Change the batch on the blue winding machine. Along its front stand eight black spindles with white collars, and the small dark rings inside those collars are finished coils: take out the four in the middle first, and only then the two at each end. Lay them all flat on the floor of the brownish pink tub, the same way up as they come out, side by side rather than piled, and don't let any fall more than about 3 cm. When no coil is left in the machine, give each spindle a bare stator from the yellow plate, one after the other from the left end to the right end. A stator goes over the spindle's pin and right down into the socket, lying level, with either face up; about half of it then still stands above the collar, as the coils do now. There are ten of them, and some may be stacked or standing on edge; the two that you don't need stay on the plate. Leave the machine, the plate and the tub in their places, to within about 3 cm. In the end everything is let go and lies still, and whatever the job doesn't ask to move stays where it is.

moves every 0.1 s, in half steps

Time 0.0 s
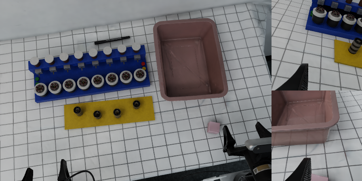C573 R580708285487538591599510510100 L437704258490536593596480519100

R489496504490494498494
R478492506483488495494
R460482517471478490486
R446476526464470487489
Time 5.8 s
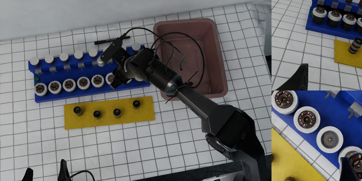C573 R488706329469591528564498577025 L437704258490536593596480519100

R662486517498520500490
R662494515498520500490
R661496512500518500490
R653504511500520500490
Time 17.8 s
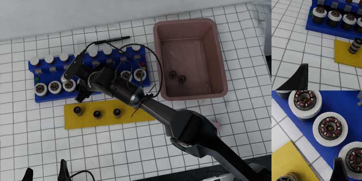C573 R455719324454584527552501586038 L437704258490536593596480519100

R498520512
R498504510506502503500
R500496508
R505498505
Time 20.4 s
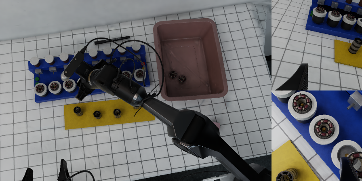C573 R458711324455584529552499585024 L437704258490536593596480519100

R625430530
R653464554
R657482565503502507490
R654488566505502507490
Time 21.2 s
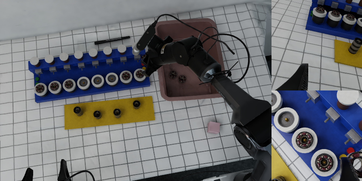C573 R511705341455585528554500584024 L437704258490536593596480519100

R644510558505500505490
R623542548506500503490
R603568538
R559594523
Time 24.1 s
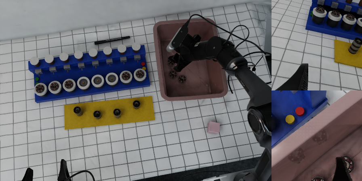C573 R532718350453582532555499584034 L437704258490536593596480519100

R404390467501496504500
R374424454502496509500
R357458450504496509500
R350470453506498509500
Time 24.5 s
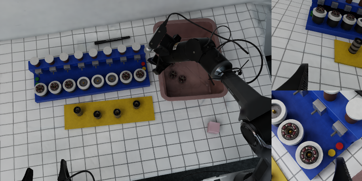C573 R511707342449581529552501586034 L437704258490536593596480519100

R349476461508500510500
R348484463508500510500
R348488463508500510500
R348488463508500510500
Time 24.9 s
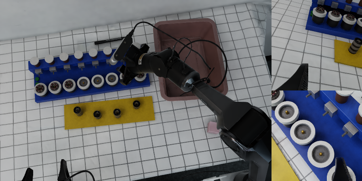C573 R485707334445578531550501587034 L437704258490536593596480519100

R346486462508500512505
R346484462508502512505
R348486463508502512500
R351488461508500512500
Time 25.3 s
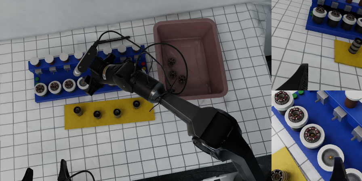C573 R458706327440572533549501587038 L437704258490536593596480519100

R379522471505500507500
R404552482
R446564496
R478562508
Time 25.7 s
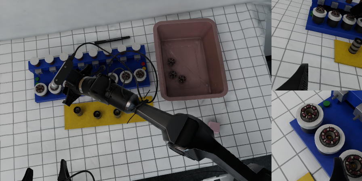C573 R442715322438571533547501588038 L437704258490536593596480519100

R496540511
R496520511506502503500
R498504510506502503500
R498496510
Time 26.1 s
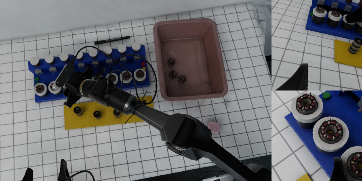C573 R442721323438571533548500588038 L437704258490536593596480519100

R503496507
R503496507
R501496506
R503496507
R501496504
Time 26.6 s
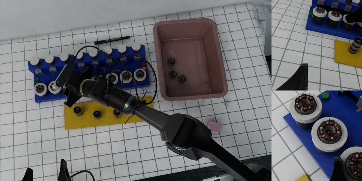C573 R442721323438571534548500588038 L437704258490536593596480519100

R501496504
R502496502
hold
hold
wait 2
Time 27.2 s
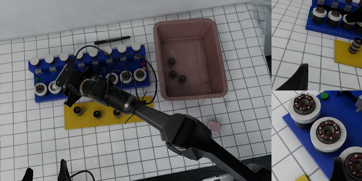C573 R442721324439571534548500588038 L437704258490536593596480519100

R500498500500500500476
R500498500500500500476
R500498500500500500488
R500498500500500500491
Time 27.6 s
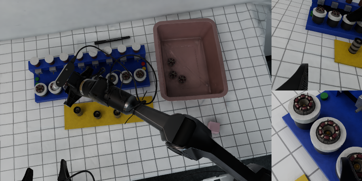C573 R442721324439571534548499588024 L437704258490536593596480519100

R500498500500500500491
R500498500500500500491
R500480500
R500462500
R513424496
R524394492
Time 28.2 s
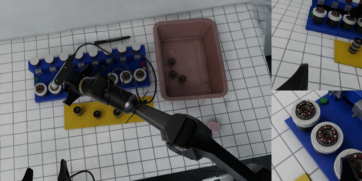C573 R443716323439572534548499588024 L437704258490536593596480519100

R573406512
R614422532500500502490
R643456552500500500490
R649480563
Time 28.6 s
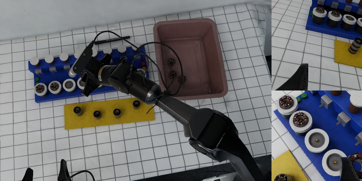C573 R459705327441573534549500587024 L437704258490536593596480519100

R647492561502498500490
R644492558
R642490556502496502490
R642488556
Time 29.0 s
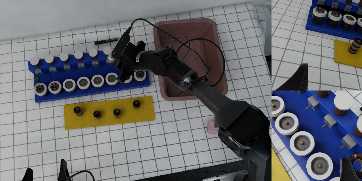C573 R488705339442574533549500587024 L437704258490536593596480519100

R644488556502496500490
R645492552
R646498548498494498490
R644500548498494498490
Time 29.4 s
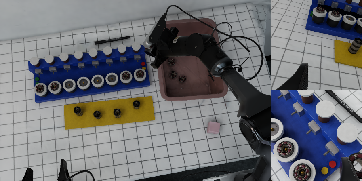C573 R514704350443575533549499587024 L437704258490536593596480519100

R638512545498494498490
R633522542498494500490
R606554532498494500490
R583588524496494501490
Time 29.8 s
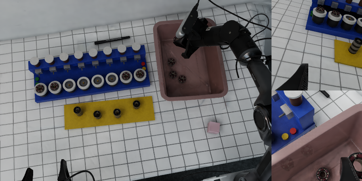C573 R536706357444575534549497587024 L437705258490536593596480519100

R543616510495494503490
R512628502495494503490
R496608501
R494588501
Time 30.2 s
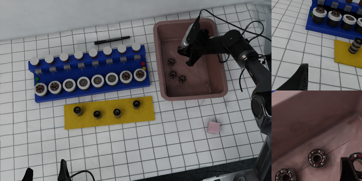C573 R542726358442576530546500589024 L437705258490536593596480519100

R494560501
R492544500
R492528500
R492516498
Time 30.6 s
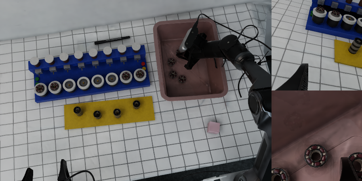C573 R542732358442576531546499589024 L437705258490536593596480519100

R492510498
R492510498
R493510497
R493510497
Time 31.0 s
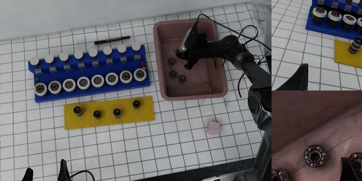C573 R541733359442575531546499589024 L437705258490536593596480519100

R494508497
R496504497
hold
hold
hold
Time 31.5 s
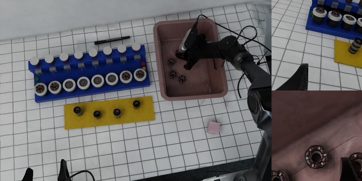C573 R541734358442575531547500588024 L437705258490536593596480519100

R500500500500500500514
R500500500500500500510
R500484500500500500505
R500466500
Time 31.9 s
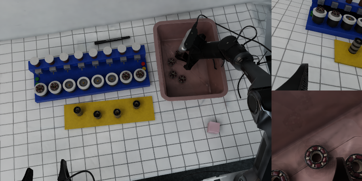C573 R541734358442575531547500588034 L437705258490536593596480519100

R500428500
R498388502
R480358490
R462350476
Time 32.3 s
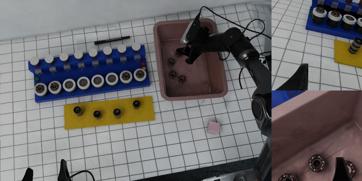C573 R540718358442575531547500588034 L437705258490536593596480519100

R430388450490512488500
R411426434480526476500
R397460423475534469504
R395478423475536469500
